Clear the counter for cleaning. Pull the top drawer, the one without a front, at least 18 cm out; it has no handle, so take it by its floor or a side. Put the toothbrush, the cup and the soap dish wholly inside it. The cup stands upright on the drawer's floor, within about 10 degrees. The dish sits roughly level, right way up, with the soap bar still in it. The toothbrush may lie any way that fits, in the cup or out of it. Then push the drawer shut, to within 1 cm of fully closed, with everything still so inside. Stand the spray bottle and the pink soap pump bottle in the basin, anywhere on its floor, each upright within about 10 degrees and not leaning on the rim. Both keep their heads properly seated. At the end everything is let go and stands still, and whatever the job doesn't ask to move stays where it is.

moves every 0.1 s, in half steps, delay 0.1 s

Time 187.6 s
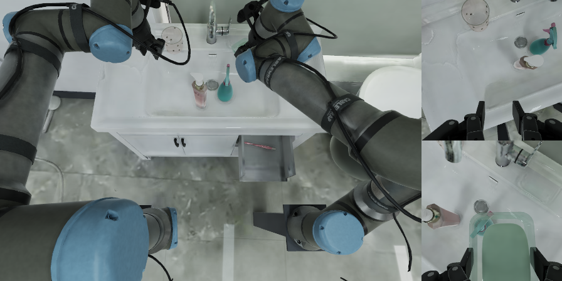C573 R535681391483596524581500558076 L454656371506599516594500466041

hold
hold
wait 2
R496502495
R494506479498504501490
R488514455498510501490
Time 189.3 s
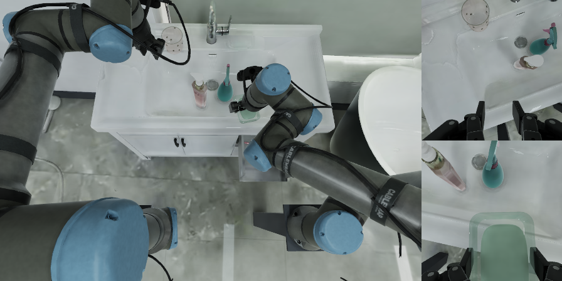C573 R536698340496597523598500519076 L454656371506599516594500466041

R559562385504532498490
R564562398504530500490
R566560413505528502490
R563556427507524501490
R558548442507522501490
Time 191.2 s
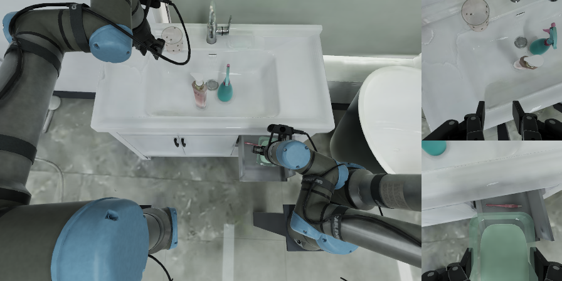C573 R558720308505596529599500483076 L454656371506599516594500466041

R492540501496532502490
R489552500494540502490
R491564499494546502490
R495576498494554502490
R500586496496558502490
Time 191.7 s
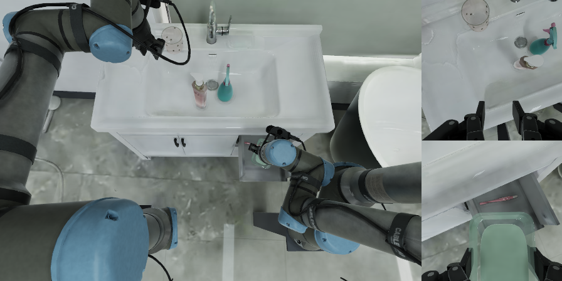C573 R557730308511597524590500457076 L454656371506599516594500466041

R507594491496564502490
R514600488498566501490
R523604482499566498490
R530602479499564498490
R537598474500562496490
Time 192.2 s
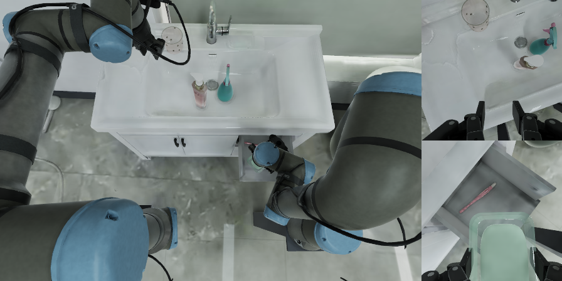C573 R560752305520597514559499419076 L454656371506599516594500466041

R541592473501560497490
R544584471502554495490
R543570472502546495490
R537556474502538495490
R528542480503530497490
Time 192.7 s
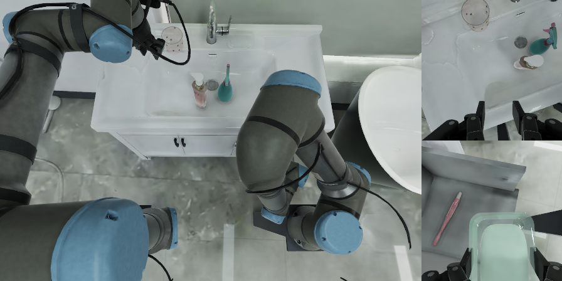C573 R570771299528596505520499402076 L454656371506599516594500466041

R517526489502518499490
R507512495500508500490
R500504500
hold
hold
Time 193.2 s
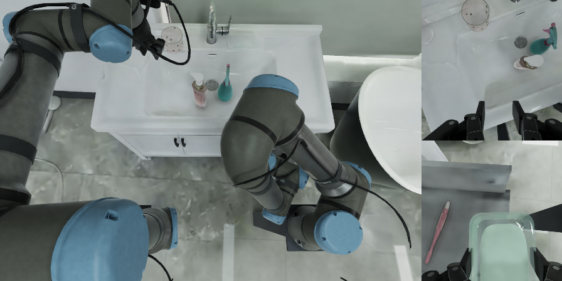C573 R573775297529596503509500400076 L454656371506599516594500466041

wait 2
R502518510
R511558537500502500490
R529610566500506500490
R553648578500508500490
R568650567500506500490
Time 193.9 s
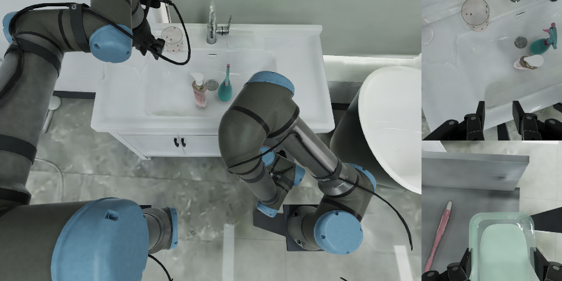C573 R576788304529596502507500400076 L454656371506599516594500466041

R560612542
R534554519
R510514504
hold
hold
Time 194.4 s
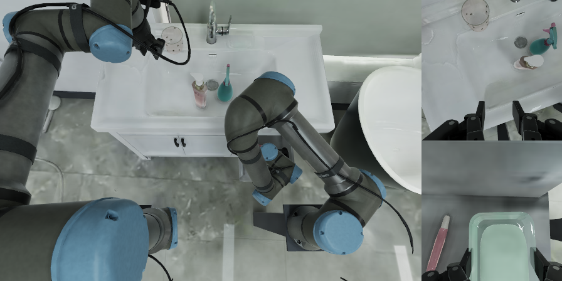C573 R585805312529596501505500400076 L454656371506599516594500466041

hold
R507506501
R513512501
R520518501
R522516500
R522516500
R522516500
R515522500
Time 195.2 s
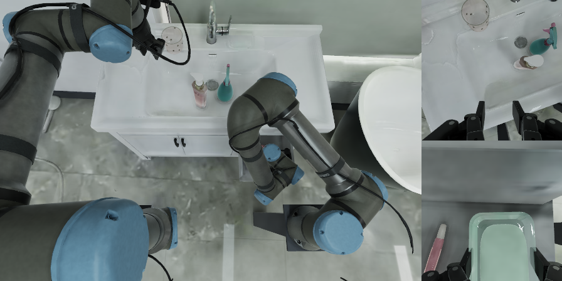C573 R589809312529596501505500400076 L454656371506599516594500466041

R509524501
R503522501
R502518499
R502512499
R502510499
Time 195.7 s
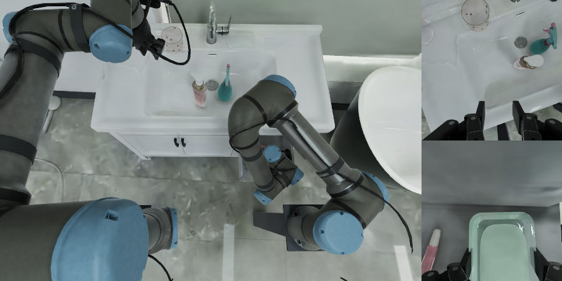C573 R590813312529596501505500400076 L454656371506599516594500466041

R500506500
R500504500
R500502500500502500514
R500502500500502500512
R500502500500502500512
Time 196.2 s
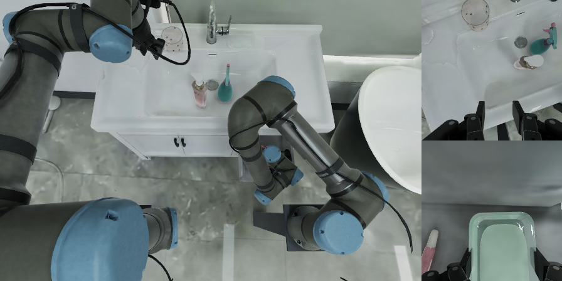C573 R590814312529596501505500400077 L454656371506599516594500466041

R498500501500500500509
hold
hold
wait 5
R488462498
R477426496
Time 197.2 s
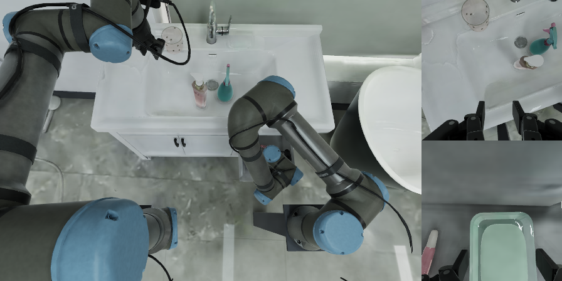C573 R590814312529596501505500400088 L454656371506599516594500466041

R469392489
R469388482
R469384476
R467382477
R467382477
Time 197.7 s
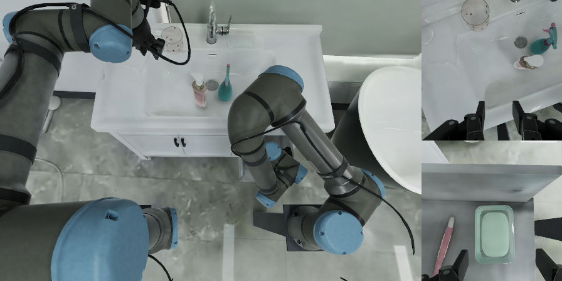C573 R583791309529596501505500400088 L454656371506599516594500466041

R466382475
R468382474
R468382474
R481384480
R490388485
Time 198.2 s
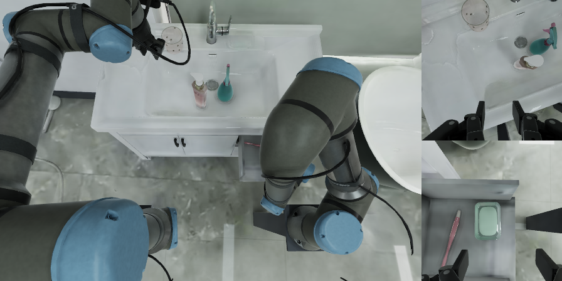C573 R576764303529596501505500400088 L454656371506599516594500466041

R517396495
R533400502
R564408513
R577412518
R590418524
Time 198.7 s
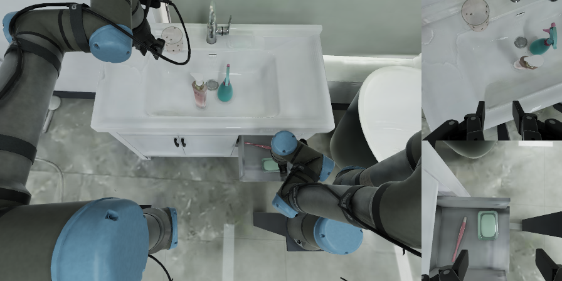C573 R582741303529596501505500400088 L454656371506599516594500466041

R589418527
R591418528
R591416528
R590416526
R591416528
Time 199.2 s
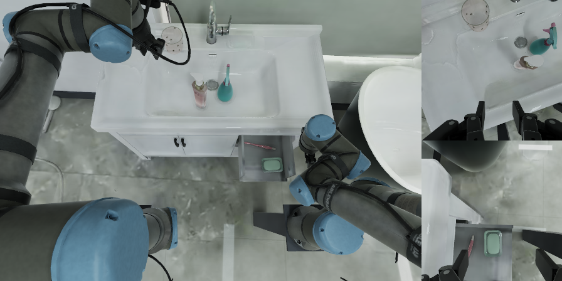C573 R602723309529596501505500400088 L454656371506599516594500466041

R590418526
R591418528
R590418526
R593418527
R592418525
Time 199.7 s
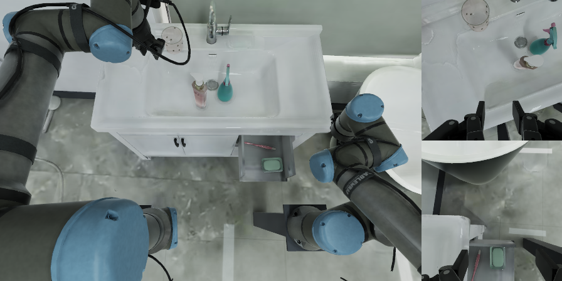C573 R622704315529596501505500400088 L454656371506599516594500466041

R592418525
R592418525
R592418525
R559448517
R526478507
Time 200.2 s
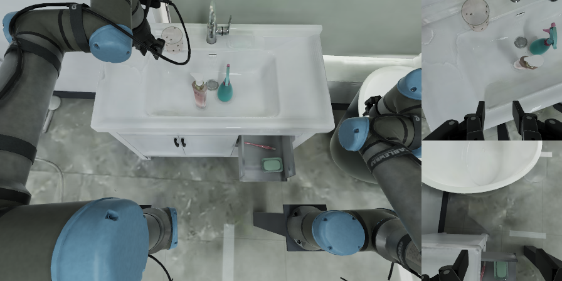C573 R643685321529596501505500400088 L454656371506599516594500466041

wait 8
L501504513500504500500
L503518550500516504500
L510542604499532507500
L519572648498548512500
L528602674496558512500
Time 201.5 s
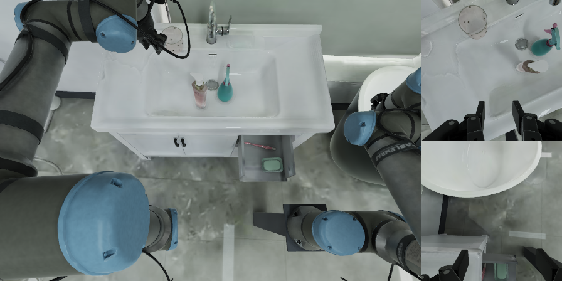C573 R644684321529596501505500400088 L455661383505599515589502455041

L536630680495562515500
L540648672495562515500
L542654645496556512500
L536634609496546510500
L525592567498530505500
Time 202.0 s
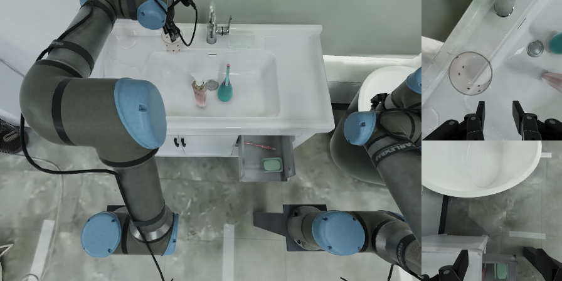C573 R644684321529596501505500400088 L463690419501599511559508420041

L512542530499514503500
L503512507
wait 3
L502510499
L506520500
L506528500
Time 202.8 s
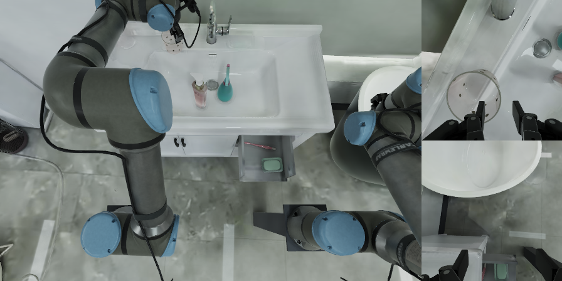C573 R644684321529596501505500400088 L465699425500600510551509415041

L506530500
L503528501
L503528501
L501530502
L500530500
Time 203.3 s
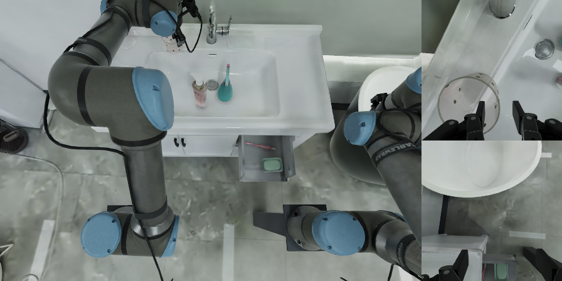C573 R644684321529596501505500400088 L466705426500599510551509415041

L500526500
L500520500
L498516501
L498512501
L500508500
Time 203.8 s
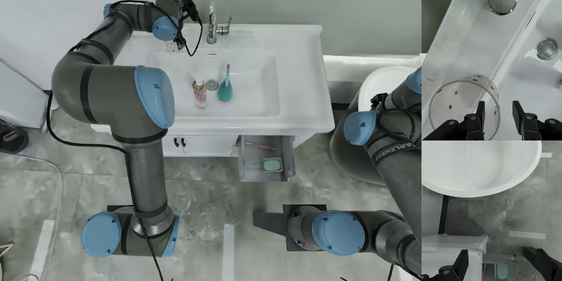C573 R644684321529596501505500400088 L466709426500599510551509415041

L500506500
L500504500500500500460
L500502500500500500460
L499502498498500501461
L499502498498500501475
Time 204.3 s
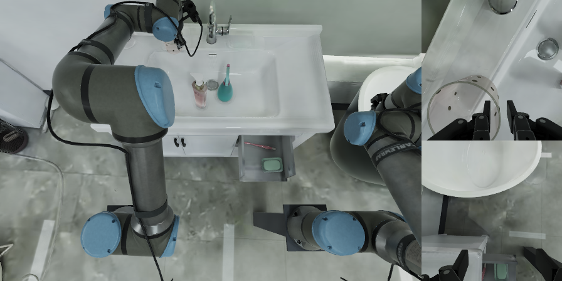C573 R644684321529596501505500400088 L466710426500600510551509415010

L500500500500500500490
hold
hold
hold
hold
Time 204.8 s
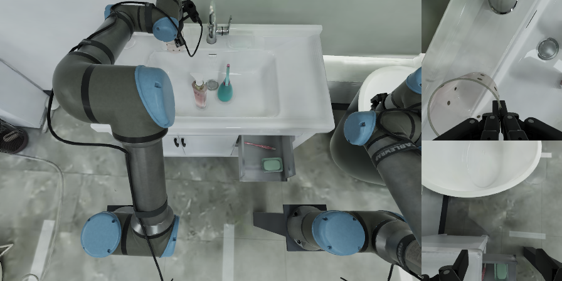C573 R644684321529596501505500400088 L467710426500599510551509415004

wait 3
L502462488
L505424476
L520398444
L536404423501502502497
L544412407
L542412407501504502496
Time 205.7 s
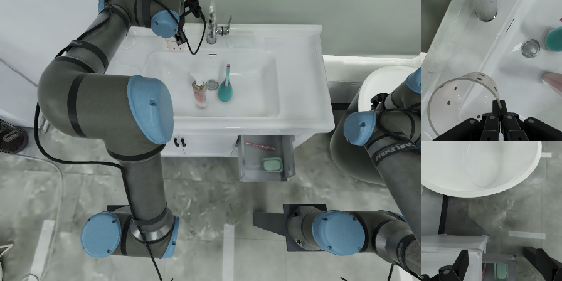C573 R644684321529596501505500400088 L471695416500600510551508414004

L544412407500504500497
L544410407
L544412407500504500497
L543412405
L543414405502506499497
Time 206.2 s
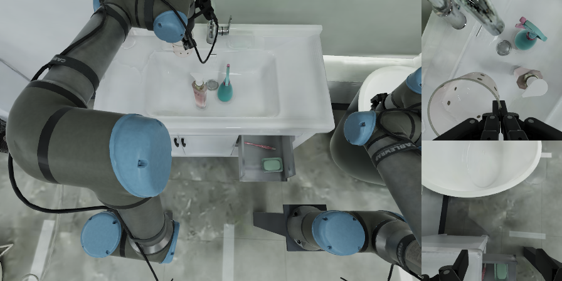C573 R644684321529596501505500400088 L481676395500600509548508413004

L543412405
L543412405500504500497
L546412406500504500497
L528444441
L511472474
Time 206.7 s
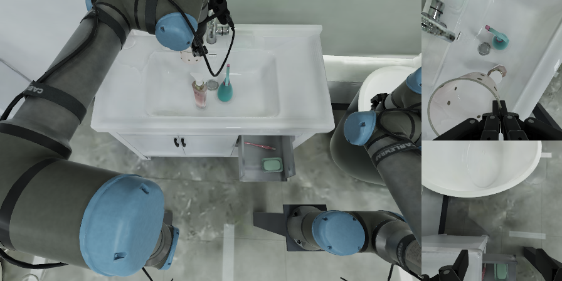C573 R644684321529596501505500400088 L490658374500600509545508411004

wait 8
L515508494
L555534471
L610570436500502500497
L657608393498504501497
L683632350498506501497
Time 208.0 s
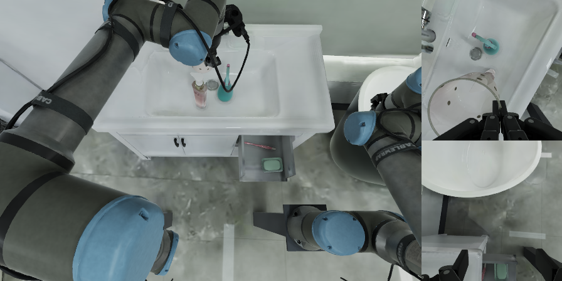C573 R644684321529596501505500400088 L503663365500599510544509411004

L688648309498508501497
L620600365
L605598349500506500497
L596602327
L584592341
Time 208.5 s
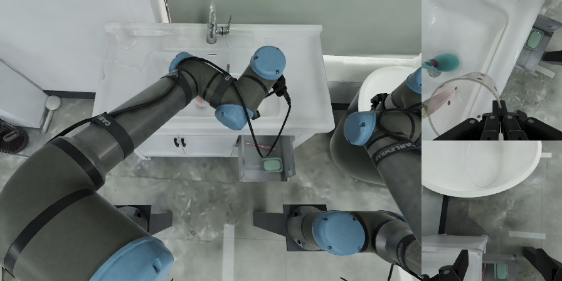C573 R644684321529596501505500400088 L535688331501600510540508409004

L558580351500504500496
L543576355
L545588324500506500496
L522556390
L508526449
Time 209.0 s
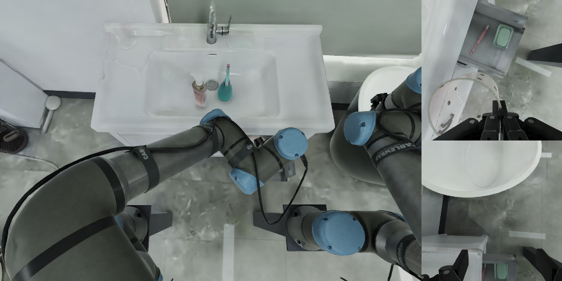C573 R644684321529596501505500400088 L548707295501600510537509408004

L501510487
hold
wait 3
L506510504
L524536516
L546578533
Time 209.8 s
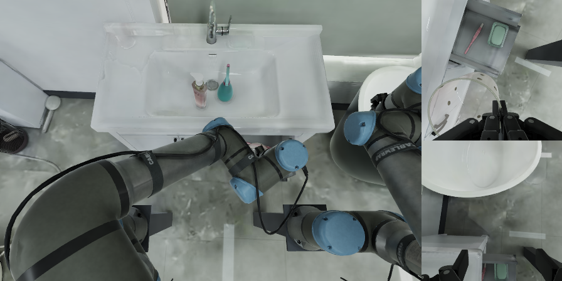C573 R644684321529596501505500400088 L549710291501600510537509408005

L566620545500502500496
L572660550
L572690549
L562712542500502500496
L547720531
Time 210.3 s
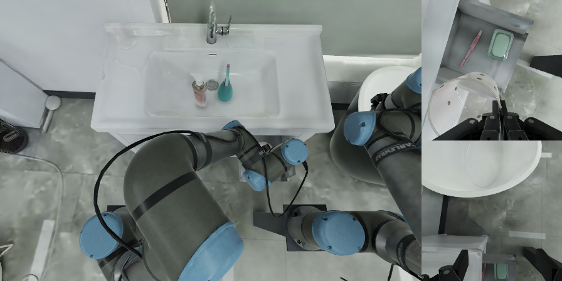C573 R644684321529596501505500400088 L563742301501600510536509407005

L531716518500504500496
L516694507
L507652501
L500598500
L500544500
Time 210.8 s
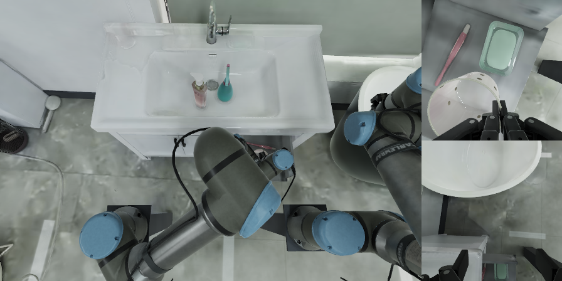C573 R644684321529596501505500400088 L569785304501600510535509407005

L500512500
hold
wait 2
L498510501
L494518500
L492526501
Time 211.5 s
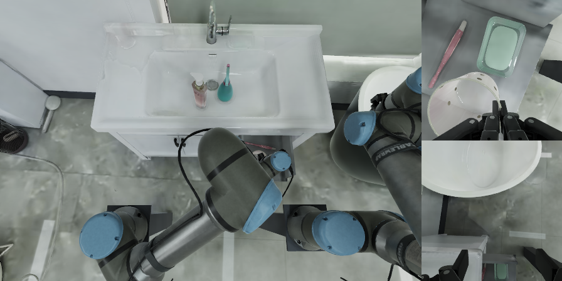C573 R644684321529596501505500400088 L568789304501600510535509407005

L490526502
L489528500
L489526500
L491528499
L494528500
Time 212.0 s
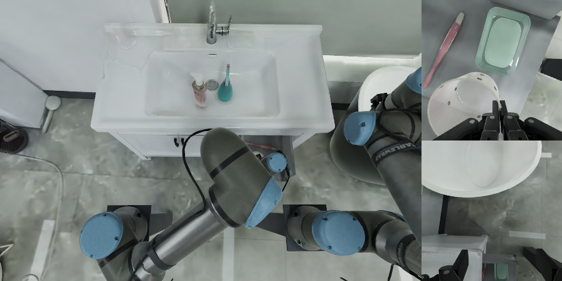C573 R644684321529596501505500400088 L566795304501600510535509407005

L498524501
L501518502
L501512502
L500510500
L500506500
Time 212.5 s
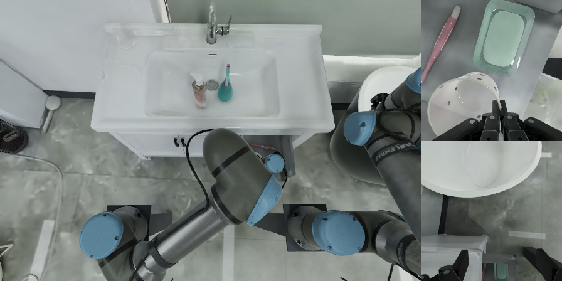C573 R644684321529596501505500400088 L565799304501600510535509407005

L500504500
L503502501500500500536
L503500501500500500536
L500500500500500500536
L499500498500500500525
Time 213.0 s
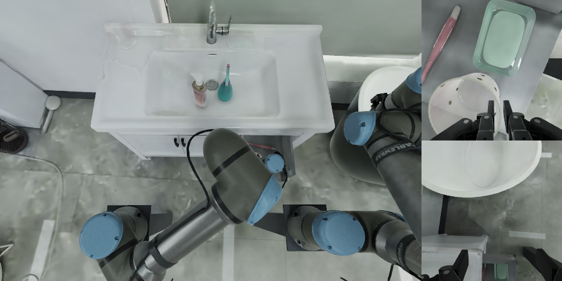C573 R644684321529596501505500400088 L566800304501600510535509407021

L500500500500500500513
hold
hold
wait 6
L498472496
L500446494
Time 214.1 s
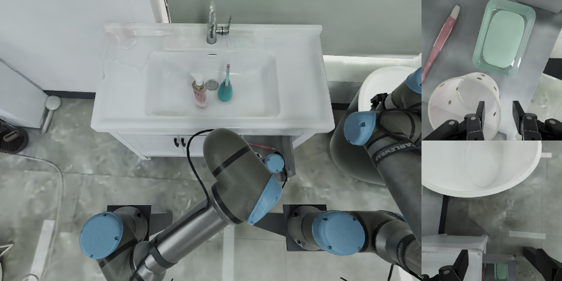C573 R644684321529596501505500400088 L566800304501600510535509407041

L503426481501498497460
L510430472504496494460
L507456475505496496461
L504478490503498497475
L501498502500500500490
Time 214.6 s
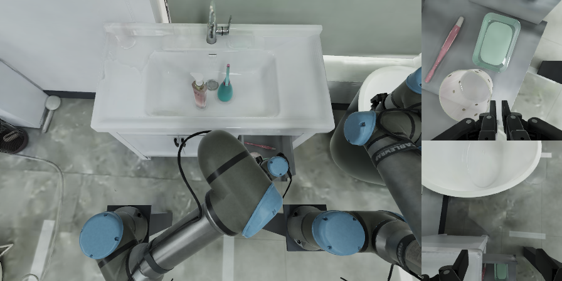C573 R644684321529596501505500400088 L566788300503599511537509407006

hold
hold
hold
hold
L503502501504498498500
L513514501509492496500
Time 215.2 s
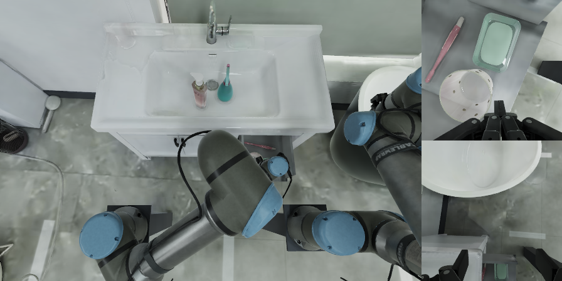C573 R644684321529596501505500400088 L567788300503599511537509407000

L526534500519486492500
L537554496526478489500
L542564492532472483500
L546566486535466475500
L542568476538464467500
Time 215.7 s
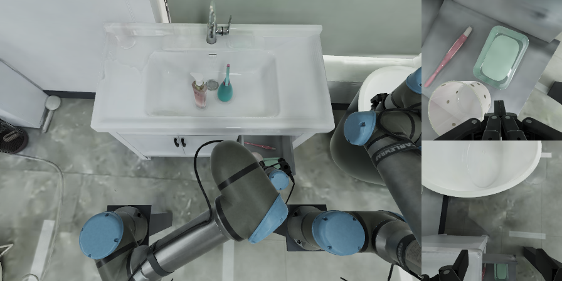C573 R644684321529596501505500400088 L574796300509595530551521417000

L536564466538462461500
L523560456536462455500
L509552449532462450500
L498542447527464450500
L485534448522470452500
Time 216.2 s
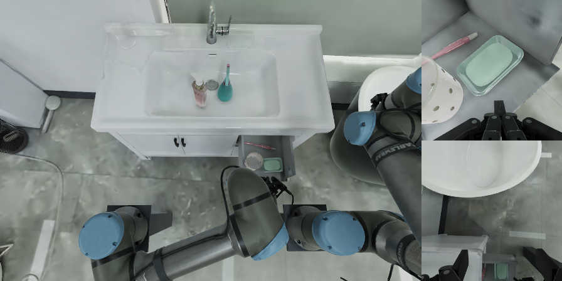C573 R644684321529596501505500400088 L580809292525577559580519443000

L479528453515476457500
L478520462510482466500
L484514476504488479500
L491508489503494492500
L497504497
